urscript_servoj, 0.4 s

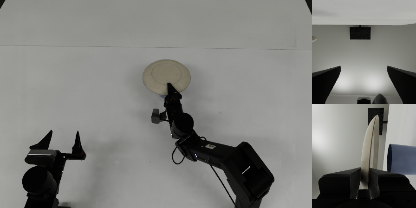R joints 36 109 53 64 25 -95, 452 -53 148, 97 20 15, 14 3 -99, 8. L joints -1 18 16 -4 -1 0, 251 294 152, 100 -2 -8, 2 100 -1, 87. Camera -44 -16 850, 51 1 -86, 2 -100 0
servoj([0.6252, 1.8997, 0.9274, 1.1206, 0.4436, -1.6581]) # right
rq_move(231) # right
servoj([-0.0140, 0.3154, 0.2876, -0.0675, -0.0244, -0.0041]) # left
rq_move(3) # left

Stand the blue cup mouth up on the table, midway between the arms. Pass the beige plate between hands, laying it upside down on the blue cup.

servoj([0.6222, 2.0112, 0.8911, 1.2616, 0.4415, -1.6571]) # right
rq_move(255) # right
rq_move(0) # left
